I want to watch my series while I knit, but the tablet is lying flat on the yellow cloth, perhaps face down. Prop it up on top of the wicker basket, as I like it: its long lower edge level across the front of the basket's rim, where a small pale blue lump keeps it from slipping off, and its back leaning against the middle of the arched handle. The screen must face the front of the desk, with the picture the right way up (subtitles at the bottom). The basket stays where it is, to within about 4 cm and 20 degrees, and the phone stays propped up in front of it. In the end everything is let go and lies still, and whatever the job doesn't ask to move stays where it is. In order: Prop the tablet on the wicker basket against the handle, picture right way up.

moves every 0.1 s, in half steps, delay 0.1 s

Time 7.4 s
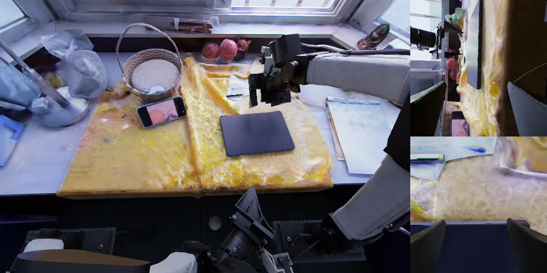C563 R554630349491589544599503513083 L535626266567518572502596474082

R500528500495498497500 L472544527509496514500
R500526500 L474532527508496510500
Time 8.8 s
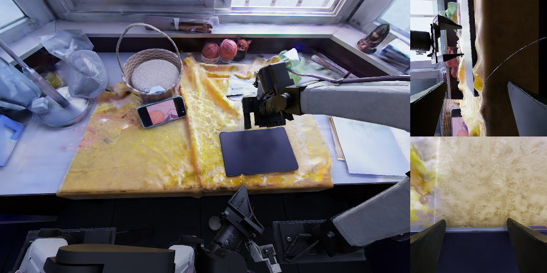C563 R549636329495591542599500511083 L531633269565519573495598479082

R491502406498514502500
R492504410496512501500
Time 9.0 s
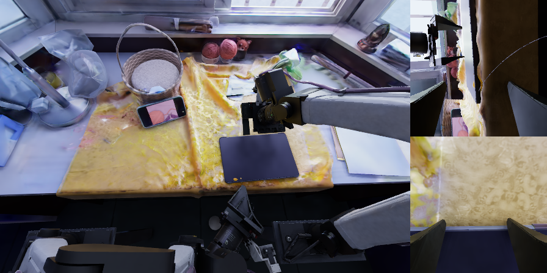C563 R547635323496590542600500509083 L531634269565520573495598479082

R495504419496510501500
R497506426496510499500
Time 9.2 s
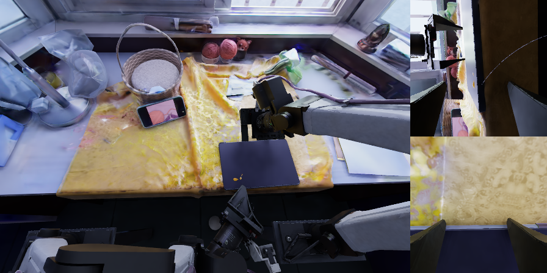C563 R546635318496590543600501508083 L531634269565520573495598479082

R498506430496508499500
R500508433494506499500
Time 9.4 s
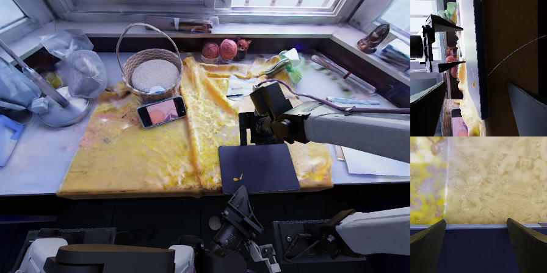C563 R544635314496590544600501507083 L531634269565520573494598479082

R504510433494506499500
R508510442494506499500
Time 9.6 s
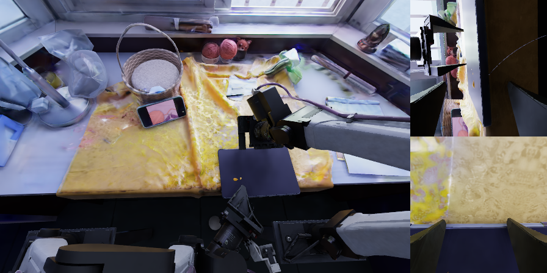C563 R543634311496590544600501506083 L531634269565520573494598479082

R510510451492506498500
R514508464492504498500
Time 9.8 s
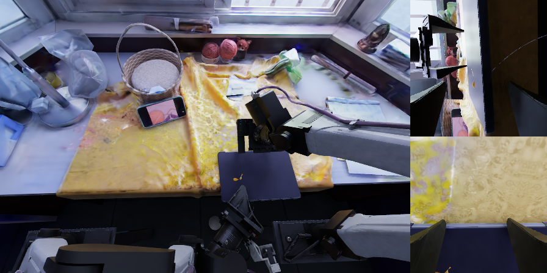C563 R542634308497590544600501506083 L531634269565520573494598479082

R512506470494504499500
R512484480498504500500
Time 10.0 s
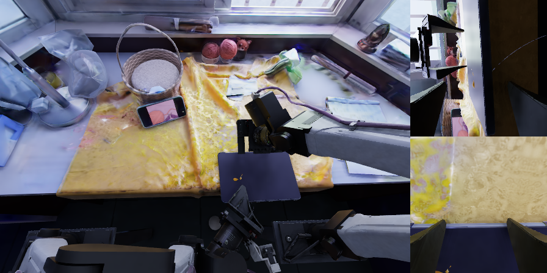C563 R542634308497590544600501505083 L531634269565520573495598479082

R513464486502502498500
R509444498508502500500
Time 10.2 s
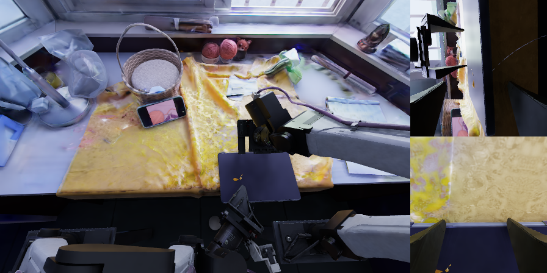C563 R543634307498590543600500505083 L531634269565520573495598479082

R501434513516502503500
R501434516518502504500
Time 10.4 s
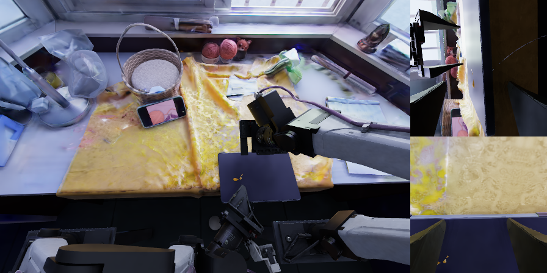C563 R544630306498590543600500505083 L531634269565520573495598478082

R504444511514502501500
R505454507510502500500
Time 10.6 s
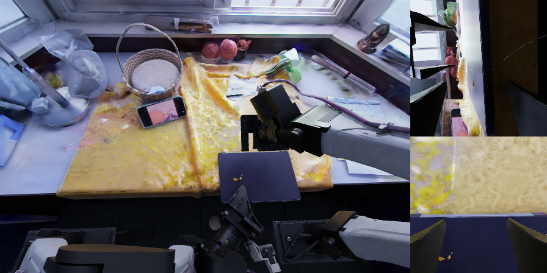C563 R543626308497589546600501504083 L531634269565520573495598478082

R505462507510500500500
R505464505510500500500
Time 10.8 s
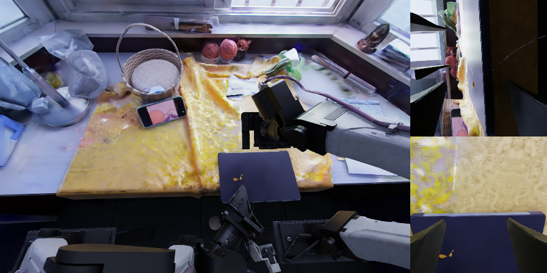C563 R543624308497588548600501504083 L531634269565520573495598478082

R505466503508500500500
R505466503509500498500
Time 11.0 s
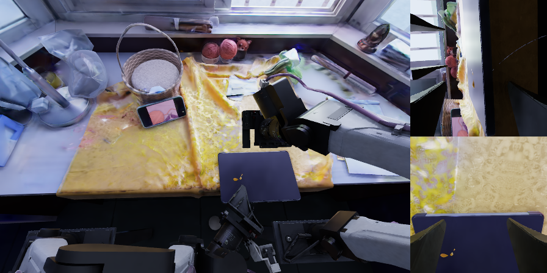C563 R543622309497587549600501504083 L531634269565520573495598478082

R505466503508500500500
R505468503508500500500
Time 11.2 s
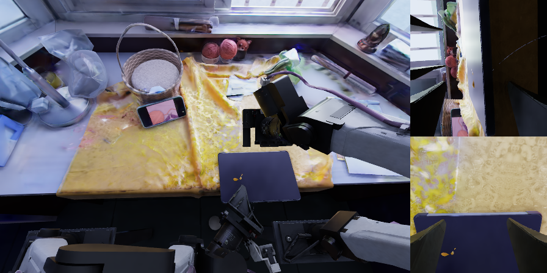C563 R543621309497587550600501504083 L531634269565520573495598478082

R506474501508500500500
R506478501506500499500
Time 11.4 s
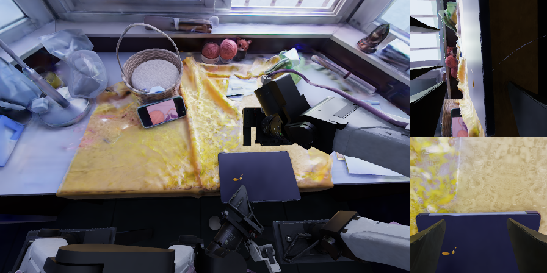C563 R543619309497586550600501504083 L531634269565520573495598478082

R506482499
R506484499
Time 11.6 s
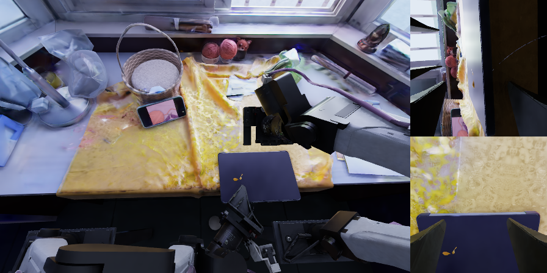C563 R543619310497586551600501504083 L531634269565520573495598478082

R507484497
R507486497
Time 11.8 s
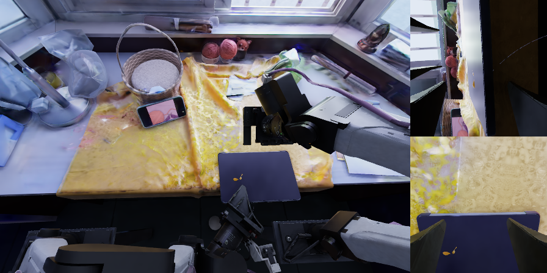C563 R543619309497586551600501504083 L531633269565520573495598478082

R504488499
R502494498
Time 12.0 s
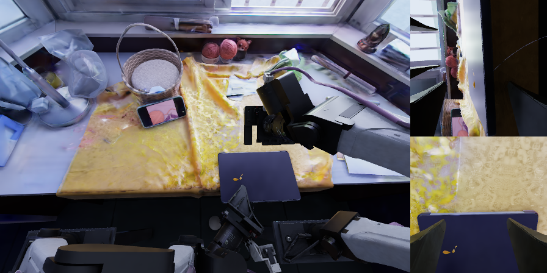C563 R543617310497585552600501503083 L531633269565520573495598478082

hold
hold
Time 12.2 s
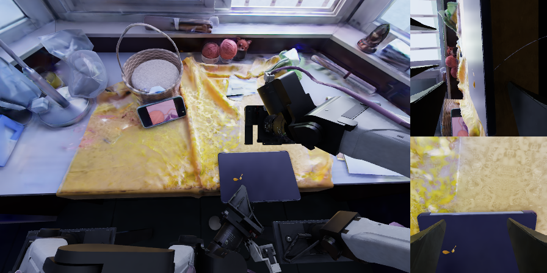C563 R544617309497585552600501504083 L531633269565520573495598478082

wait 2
R500514500498500500500 L502500500
R498528498496498499500 L504498501500502498500
R496558497490498498500 L512498501501506494500
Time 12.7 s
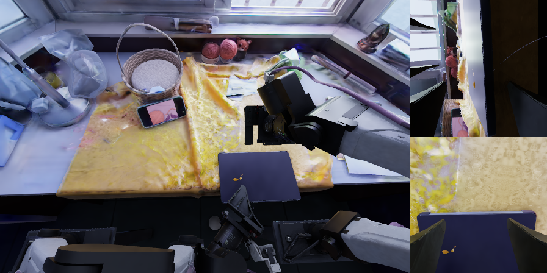C563 R543617310497585553600501504083 L531633269565520573495598478082

R498590491482496496500 L516496501504508493500
R504602480475496493500 L516500499503508496500
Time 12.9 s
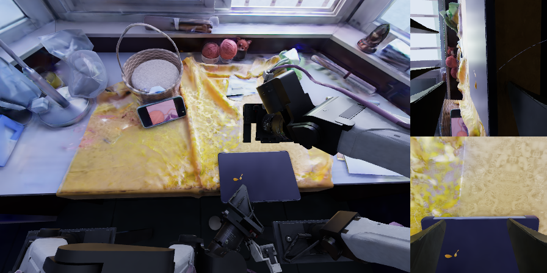C563 R542618312496584554600502504083 L532632269566517573498598478082

R507596477475496493500 L518508500504510501500
R506586483478498497500 L523510499504512499500
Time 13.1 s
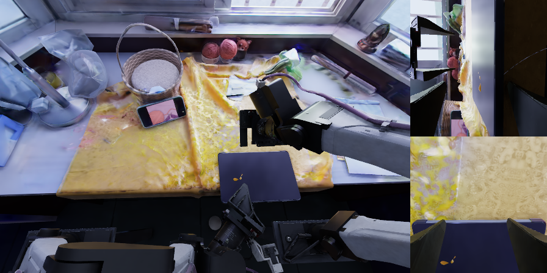C563 R542625311497587550600500505083 L532631270567516572500598479082

R508574481482498498500 L523512499504512499500
R511566476482498498500 L519518498504510501500
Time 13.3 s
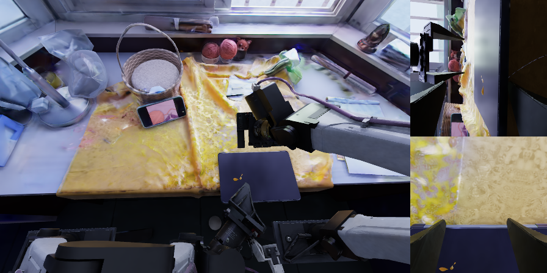C563 R541629311497588548600500507083 L534629270569514571502598479082

R512548472486502499500 L515524497503508505500
R513538466488502499500 L511528496503506505500
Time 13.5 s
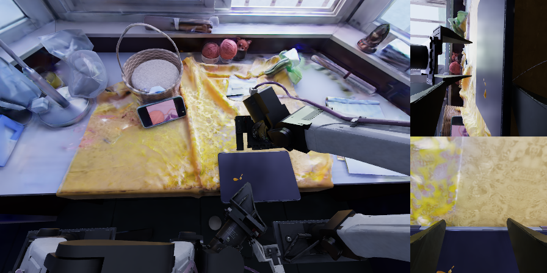C563 R541632310497589546600499508083 L534628270570512570503598479082

R515532458488504499500 L509528496503504507500
R514528452490506500500 L509528498503504507500
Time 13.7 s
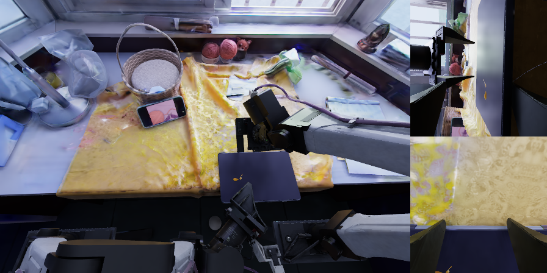C563 R542634309498590544600499508083 L535628270571512569503598479082

R509520455493508503500 L509528498503504507500
R510518453494506501500 L507522497
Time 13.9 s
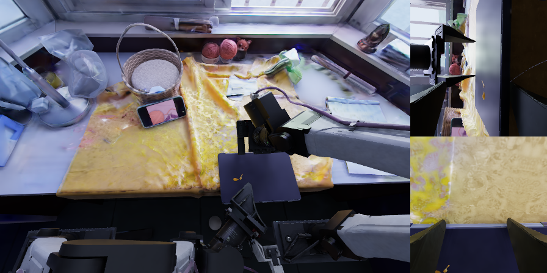C563 R542634307498590544600499507083 L535630270571513569502598480082

R510522461492506500500 L506508499
R512522470492506498500 L506500499
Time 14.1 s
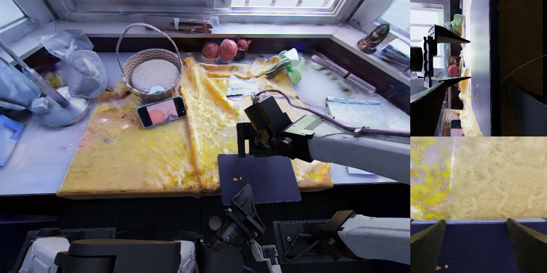C563 R542634305497589545600500506083 L535632270572514568499598480082

R513516478492506498500 L504498501
R512512484494506499500
